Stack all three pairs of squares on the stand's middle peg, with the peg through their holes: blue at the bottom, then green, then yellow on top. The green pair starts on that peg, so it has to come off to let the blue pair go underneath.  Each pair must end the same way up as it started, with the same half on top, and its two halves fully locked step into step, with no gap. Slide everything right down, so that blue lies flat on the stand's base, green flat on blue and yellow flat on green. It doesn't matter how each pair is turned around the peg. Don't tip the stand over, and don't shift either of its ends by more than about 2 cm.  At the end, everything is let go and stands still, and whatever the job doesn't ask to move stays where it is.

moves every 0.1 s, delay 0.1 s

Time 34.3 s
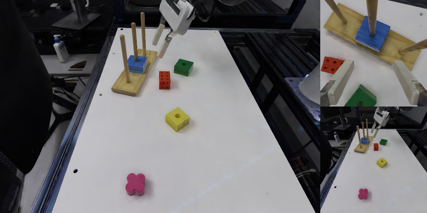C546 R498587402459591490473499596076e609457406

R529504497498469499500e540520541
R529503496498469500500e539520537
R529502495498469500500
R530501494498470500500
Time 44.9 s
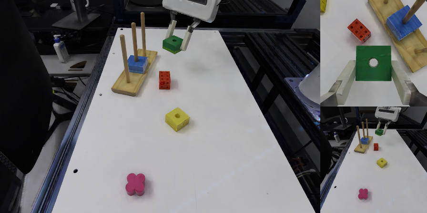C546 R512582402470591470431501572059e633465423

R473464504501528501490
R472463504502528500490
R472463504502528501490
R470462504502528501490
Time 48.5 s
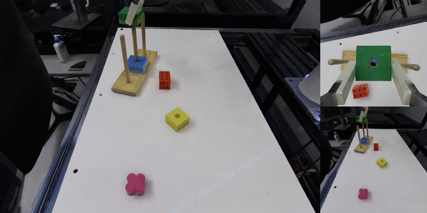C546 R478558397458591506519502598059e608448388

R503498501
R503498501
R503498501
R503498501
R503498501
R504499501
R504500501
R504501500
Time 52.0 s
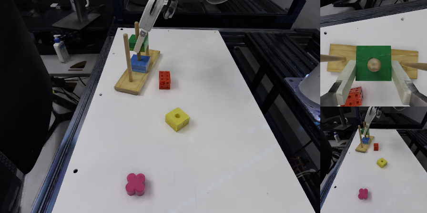C546 R482581398460591509518498598059e598455393

R491524495e480514501
R491522496
R492521496
R492520495
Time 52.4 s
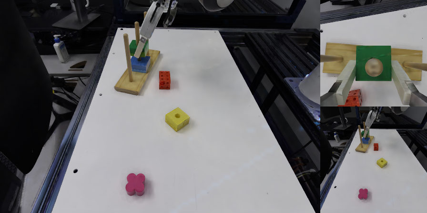C546 R482586398460591509518499598059e595457393

R492520495
R492520495
R492520495
R492518495
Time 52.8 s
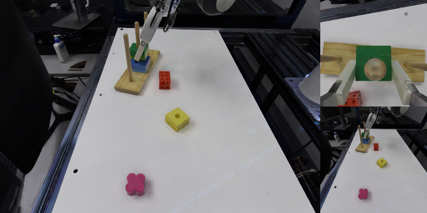C546 R482589398460591509519499598059e593458393

R492515495
R493513495
R493511496
R493511496
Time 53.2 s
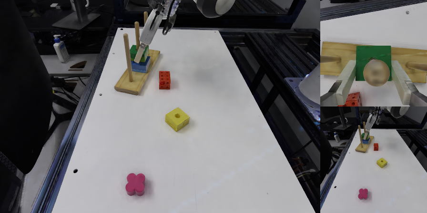C546 R481590398460591509519499598059e592459393

R494510496
R494507496
R496504497
R497500498
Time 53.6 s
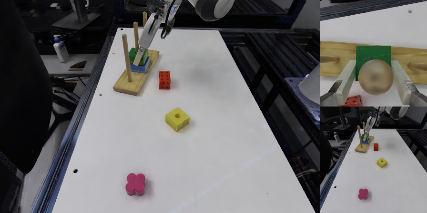C546 R480593397459591508519500598059e590461393

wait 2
R502499500
R502499500
R502499500
R502499500
R502499500
R502499500
R502499500
R502499500
R502499500
R502499500
R502499500
R502499500
R502499500
R502499500
R502499500
R502499500500500500518
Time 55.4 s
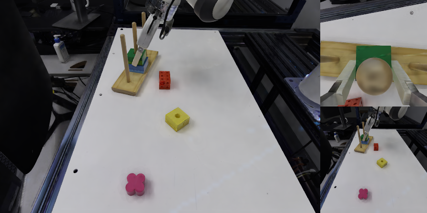C546 R479593397459591508519500598059e589462394

R502499500500500500518
R502499500500500500516
R502499501
R501499501
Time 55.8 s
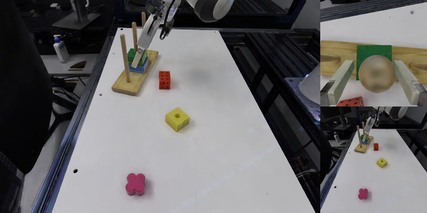C546 R479593396459591508519500598076e589461394

hold
hold
R508484500
R515467498
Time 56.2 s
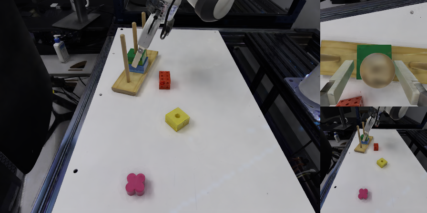C546 R480593396459591508519500598076e590460393

R528453488500497500500
R541445481501493499500
R547453475502489498500
R549464473503486497500
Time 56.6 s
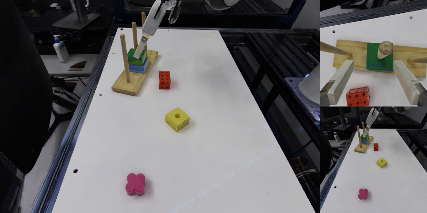C546 R484580391456590504515503599076e599454392

R546474473503484497500
R533485482503487497500
R528490482502487498500
R525491478501486499500
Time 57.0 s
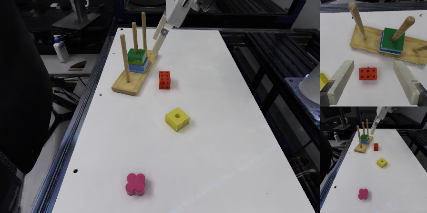C546 R496572382457590500501501600076e613445385

R524490471500484500500
R523495468500482500500
R520501466500481501500
R514504466499481501500e506502511
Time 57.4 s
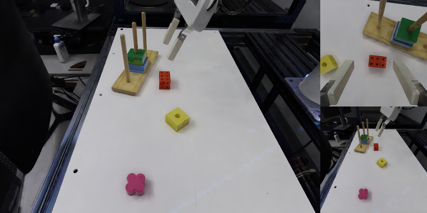C546 R506573373460592495485499599076e619443384

R509505463497480503500
R505505460496479504500
R502505459495480504500
R502507455495480504500
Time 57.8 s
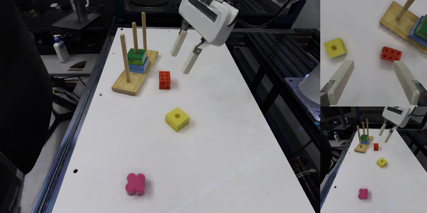C546 R514578364464593490468497595076e619443384

R501508453494479504500
R500508456495480504500
R500511456495480503500
R498513457495481503500
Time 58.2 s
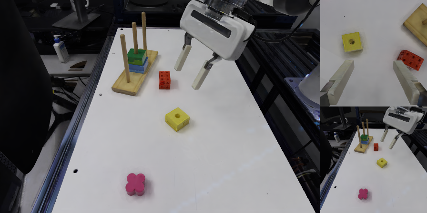C546 R518583353466593483451498587076e615445385

R497514459495482503500
R494510467495486503500
R490511475495491503500
R485511481495494503500
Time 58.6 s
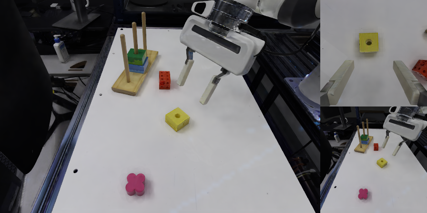C546 R521588343469593478439499579076e609447385

R483512484496496503500
R482512485497497503500
R482510486497497503500
R482509487497498502500
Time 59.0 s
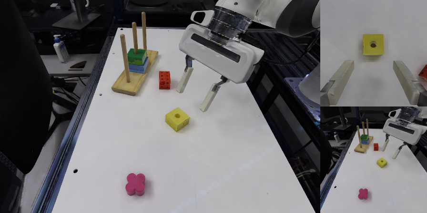C546 R521592340469592476437499578076e604448383

R483509489497498502500
R483509490496499501500
R483510490496500501500
R484509490496500501500
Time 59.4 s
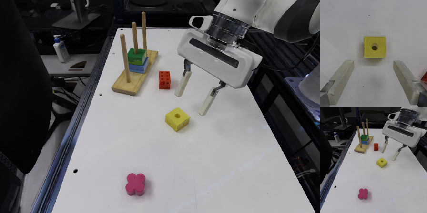C546 R520594339468592476436498577076e601449381

R485507491497500501500
R486505492497500501500
R486504494
R486503495
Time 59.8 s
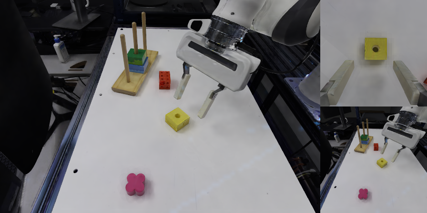C546 R520595338469592475436499577076e598450380

R487503495
R489503495
R492504496
R496503498
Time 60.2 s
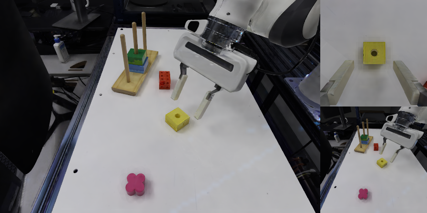C546 R517595337468591474437500577076e597451381

R498501500
hold
R501498501
R501498502
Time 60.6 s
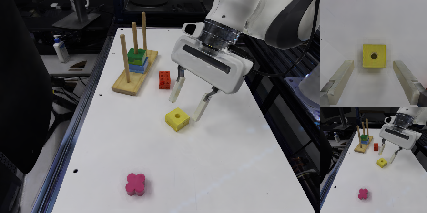C546 R516597336468591472436501577076e595453382

R501498502
R502498502
R502498502
R502498502
R502498502
R502498502
R502498502
R502498502
R502498502
R502499501
R502499501
hold
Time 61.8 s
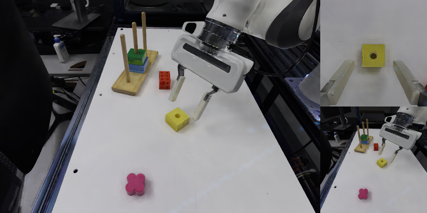C546 R516596337467591473436500577076e596452382

hold
hold
hold
hold
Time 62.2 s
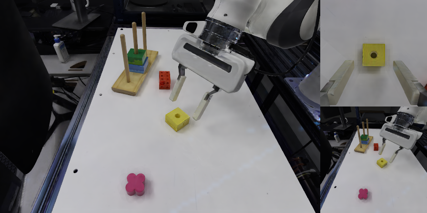C546 R516596337467591473436500577076e596452381

R497508497
R495515495
R494518493
R492520490
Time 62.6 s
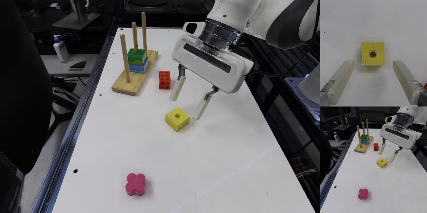C546 R517597337467591474437500578076e595452381

R490519489
R489519490
R488520491
R489521492
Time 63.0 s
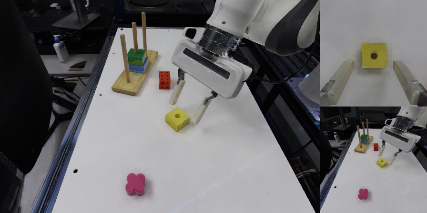C546 R516599336467591475437499578076e592453377

R489521492
R490521492
R491518492
R492516493
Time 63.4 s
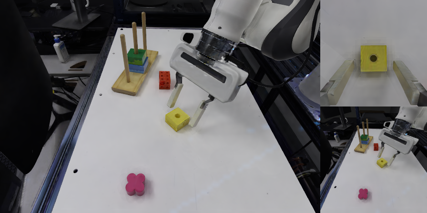C546 R515602335467591475437499578076e590455376

R493514494
R494512495
R494512495
R494512495
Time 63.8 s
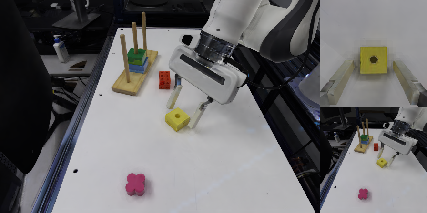C546 R514603335467591474437499578076e588456376

R495511495
R496509496
R498505498
hold
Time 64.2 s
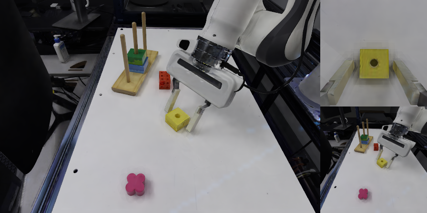C546 R513606334468591473436500577076e586458377

R500498501
R501496501
R501496501
R502496501
R502497501
R502497501
R502497501
R502497501
R502497501
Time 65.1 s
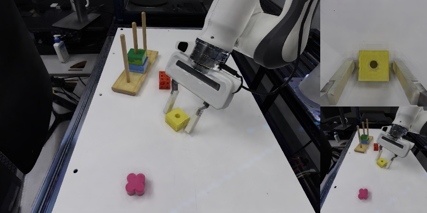C546 R512606333468591473436500577076e585459377

R503498501
R503499501
R503500500
R502500500
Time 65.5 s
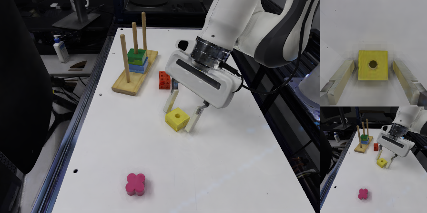C546 R512606334467591473436500577076e585459377

hold
hold
hold
hold
R500500500500500499460
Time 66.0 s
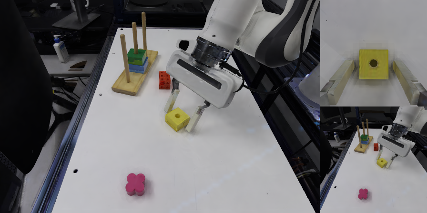C546 R513606334467591473436500577076e585458377

R500500500500500499460
R500500500500500499460
R500500501500501499460
R499500502500501500460
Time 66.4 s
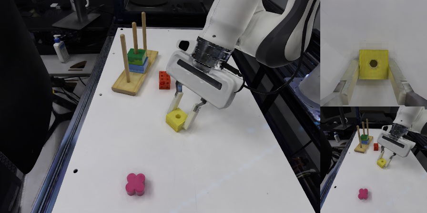C546 R513605333468591473436500576050e586458377

R499500502500501500460
R498483504
R497465506
R490450521500506500490
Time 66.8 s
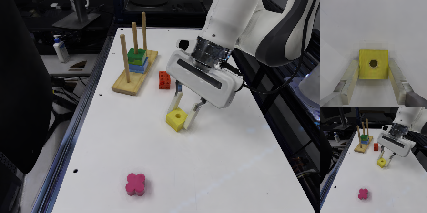C546 R513604333468591473436501577050e587457378

R485442537501510501490
R481444552502515501490
R480449558502518502490
R477452556502521502490
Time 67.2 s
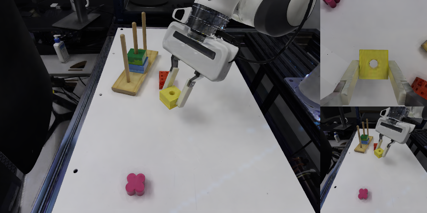C546 R507588343466591476446502584050e600450384

R473453553501523502490
R468451551501524501490
R463448552501525502490
R459446554501526502490
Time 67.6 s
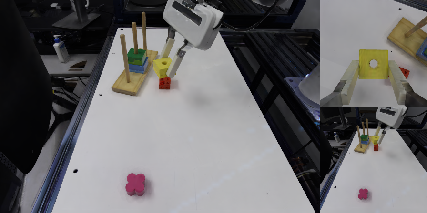C546 R502576360463592485467502594050e611446385

R457446556501527503490
R457448558502527503490
R456448559502527503490
R459453554502524503490
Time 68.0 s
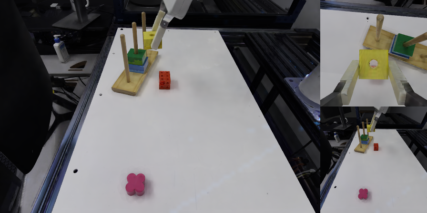C546 R493564376461592496493501600050e615443380

R463459547501521503490
R468466537501516504490
R472473530501513503490
R478480522502508503490
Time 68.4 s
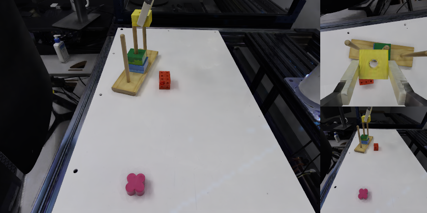C546 R486555389461592505515501599050e614443378

R481490517502504503490
R483498514502501503490
R484504512
R484506510
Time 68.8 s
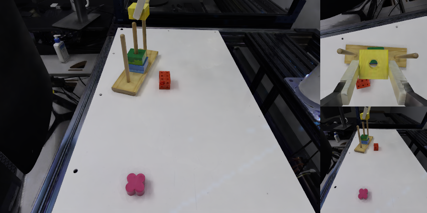C546 R484553394461592509521499598050e613443378

R482506507499499503490
R481506506498499503490
R480507506498499504490
R479507507498498504490
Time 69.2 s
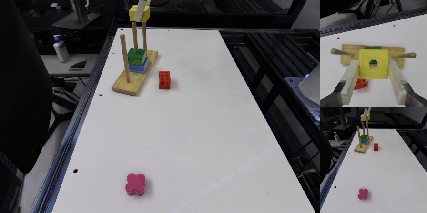C546 R484555396462592511522498597050e612444380

R480505505498498504490
R480503503498498504490
R481501502499498504490
R482499502499498504490
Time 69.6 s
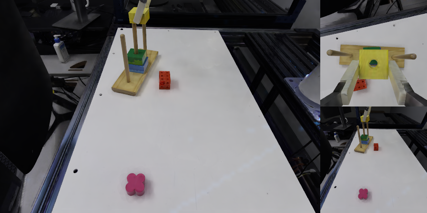C546 R483557397462592510522499597050e611445382

R483499502499498504490
R483499502499498504490
R485500502499498504490
R489502500499499503490
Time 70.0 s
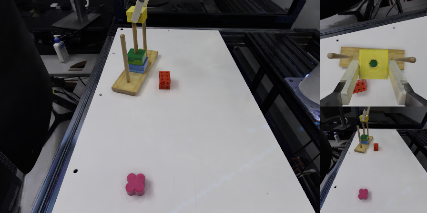C546 R481557397461591510522499598050e610446384

R493502500
R497501499
hold
R501497500
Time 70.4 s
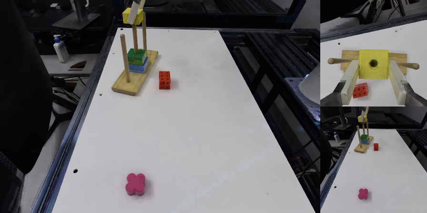C546 R479558397459591508521501598050e609447387

R502497501
R503497501
R503497501
R503497501
R503497501
R503498501
R503498501
R504499501
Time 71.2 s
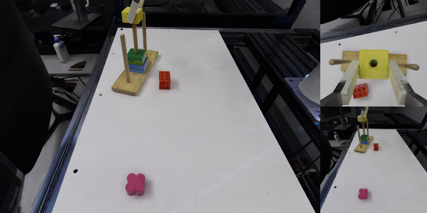C546 R478557397458591508521501598050e609447387

R504501500
R504502500
R503502500
R502502500
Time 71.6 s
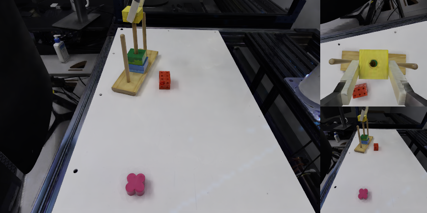C546 R479557397459591509521500598050e609447386

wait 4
R500503501
R499506501
R499510501
R499513501
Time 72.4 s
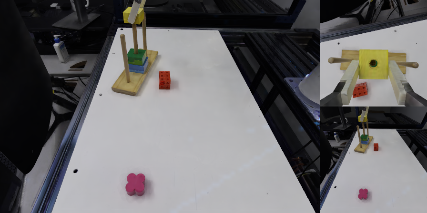C546 R479558398459591509521500598050e609447386

R497515499
R495516497
R496526496
R497537495
